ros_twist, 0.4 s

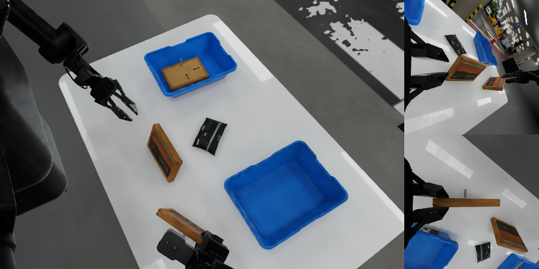R 266 -331 105, 11 44 -89, 85 43 31, 21. L 264 133 114, 35 -80 -48, -90 -16 -40, 25. Camera 203 -455 934, 24 43 -87, 87 -50 -1

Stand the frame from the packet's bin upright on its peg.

right_twist: {linear: {x: 0.001, y: 0.000, z: 0.000}, angular: {x: 0.00, y: -0.01, z: 0.01}}
right_gripper: {position: 0.049}
left_twist: {linear: {x: 0.178, y: 0.164, z: 0.054}, angular: {x: 0.53, y: 0.90, z: 0.17}}
left_gripper: {position: 0.031}
